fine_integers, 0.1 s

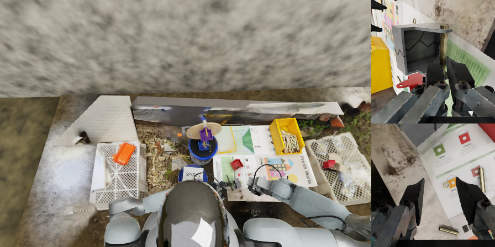R 243 -346 73, 22 19 -96, 90 -41 12, 36. L 259 -244 28, 21 -79 -57, -14 55 -82, 8. Camera 59 8 1267, 44 1 -90, -1 -100 -2
24347,-34621,7260,-25619,-16818,-4507,3558,25856,-24435,2825,-3318,26590,-13890,759

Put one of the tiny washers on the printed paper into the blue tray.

25078,-35620,6133,-24931,-18470,-2932,3557,25850,-24445,2830,-3340,26582,-13900,0
